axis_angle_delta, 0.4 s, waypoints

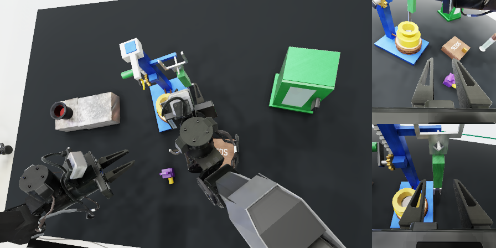R 480 -52 158, 91 28 -31, 29 -96 -1, 39. L 314 86 156, 56 -76 -34, -74 -64 20, 26. Camera 302 -190 703, 17 24 -96, 5 -97 -23

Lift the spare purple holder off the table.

right position: -0.2 0.1 0.2; rotation: -0.62 -0.50 0.60 0.4; gripper: 4.0
left position: -0.6 -0.9 -2.0; rotation: -0.46 0.85 0.24 30.1; gripper: 2.6
